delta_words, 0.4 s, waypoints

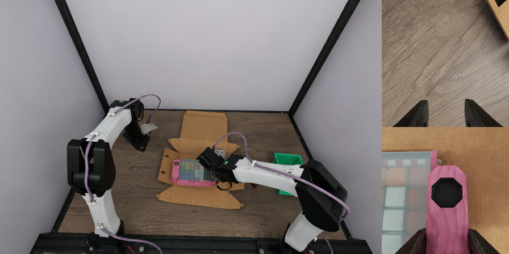R 110 737 411, -2 87 50, 100 5 -4, 30. L -213 676 497, 5 100 5, 76 -1 -65, 28. Camera 804, 1 73 68, 100 -1 0

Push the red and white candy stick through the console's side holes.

R right 12 up 22 away 20 tipaway 8 cw 3 tipright 4 close 30 L up 1 tipnear 1 open 1
